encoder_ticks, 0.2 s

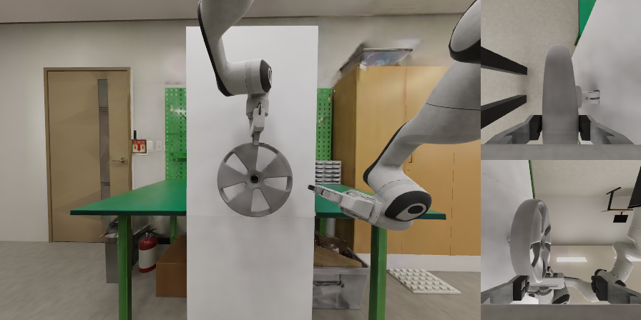R joints -25 60 8 -91 79 69 78, 597 -210 144, 1 94 34, -100 0 1, 77. L joints -34 37 18 -72 -9 107 -62, 681 -7 310, 1 4 -100, 100 0 1, 43. Camera 119 45 254, 100 1 -2, 1 -100 1
1764,2725,2145,1015,2951,2832,2936,77,1665,2466,2255,1232,1949,3262,1347,43

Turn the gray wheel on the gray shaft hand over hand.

1764,2725,2145,1015,2951,2832,2936,78,1659,2478,2260,1244,1956,3287,1340,39
